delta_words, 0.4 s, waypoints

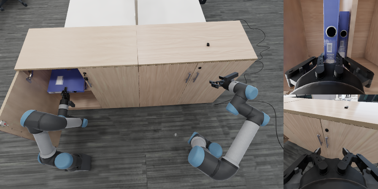R 543 1006 615, -33 63 70, 90 0 43, 80. L -684 1285 674, -5 0 100, -1 100 0, 35. Camera 948, 0 90 44, 100 0 0

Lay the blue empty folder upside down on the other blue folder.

R right 0 open 1 L left 1 down 10 away 4 tipaway 0 close 29
